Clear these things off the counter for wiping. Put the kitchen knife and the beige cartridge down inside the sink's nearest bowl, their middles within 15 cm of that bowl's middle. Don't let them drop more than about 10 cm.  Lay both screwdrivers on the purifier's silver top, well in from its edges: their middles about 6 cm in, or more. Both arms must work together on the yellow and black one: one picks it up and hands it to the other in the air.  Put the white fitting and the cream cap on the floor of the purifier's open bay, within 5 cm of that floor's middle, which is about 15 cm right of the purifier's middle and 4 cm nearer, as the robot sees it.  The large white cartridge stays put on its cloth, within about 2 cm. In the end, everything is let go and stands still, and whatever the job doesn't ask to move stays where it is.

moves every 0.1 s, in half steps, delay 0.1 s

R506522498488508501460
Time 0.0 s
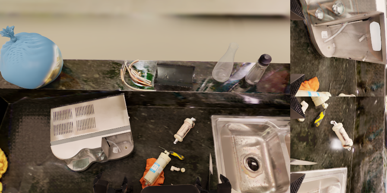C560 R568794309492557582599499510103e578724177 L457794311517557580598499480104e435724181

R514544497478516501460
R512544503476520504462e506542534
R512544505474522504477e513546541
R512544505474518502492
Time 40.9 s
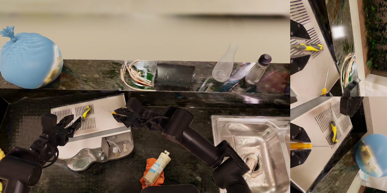C560 R457750369424552539546500589014e571729297 L416745362526556579595499469032e387720232

R487510511e503482514
R491512509e509482513
R497518510
R496514506
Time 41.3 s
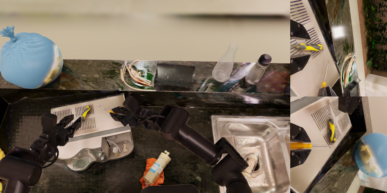C560 R454753371424552539546500589014e570727298 L416745362526556579595499469032e387720232

R494512504
R492510505
R492512505e505486510
R492510503e507484512
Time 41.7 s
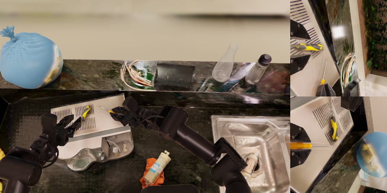C560 R453756372424552539546501589014e569726299 L416745362526556579595499469032e387720232

R502506506
hold
hold
R498496500
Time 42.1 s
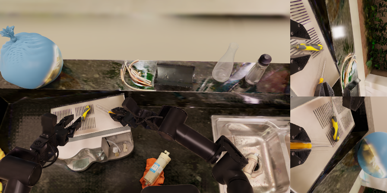C560 R453757373424552539546500589014e570725300 L416745362526556579595499469032e387720232

R498496500
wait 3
R500498500500498500514
R502496500500498500514
R518478493502500500513
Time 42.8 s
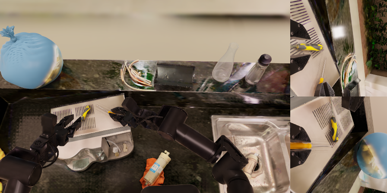C560 R452756372424552538545500589018e571724300 L416745362526556579595499469032e387720232

R531462486500500500506
R541440481
R549430481e553476507
R531450490e536480506
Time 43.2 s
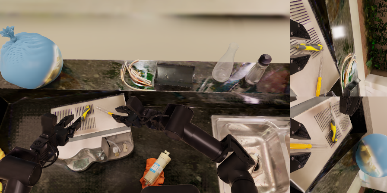C560 R458749369424552538545501589027e576723300 L416745362526556579595499469032e387720232

R514480501
hold
hold
hold
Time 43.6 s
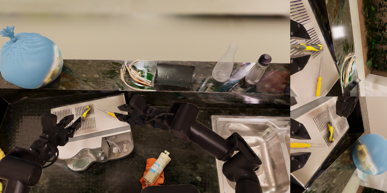C560 R461744368424552539545500589027e580721301 L416745362526556579595499469032e387720232

hold
hold
hold
hold
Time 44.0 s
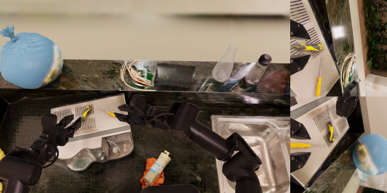C560 R461744368424552538545500589027e580721301 L416745362526556579595499469032e387720232

hold
hold
hold
hold
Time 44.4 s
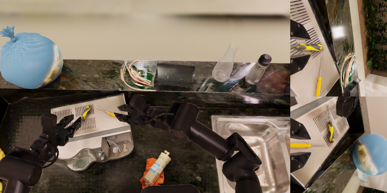C560 R461744368424552538545500589027e580721301 L416745362526556579595499469032e387720232

hold
hold
hold
hold
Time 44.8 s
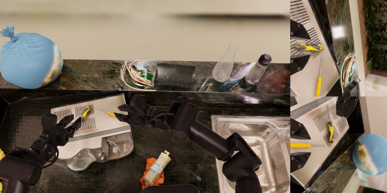C560 R461744368424552538545500589027e580721301 L416745362526556579595499469032e387720232

done
